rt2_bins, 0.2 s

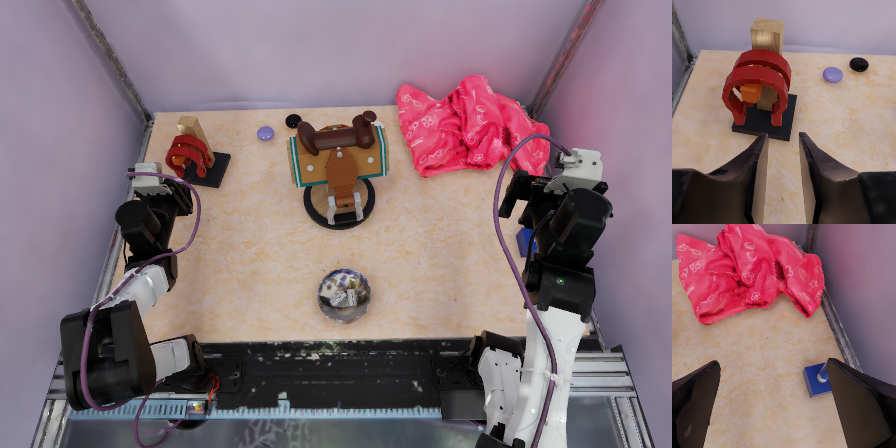R 266 -374 296, 95 -20 -25, -21 -98 0, 89. L 384 345 183, 100 -2 -4, -1 -100 8, 22. Camera -161 -26 951, 49 2 -87, 0 -100 -3

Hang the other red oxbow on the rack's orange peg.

0 128 128 128 128 128 128 3 128 128 127 128 128 128 193
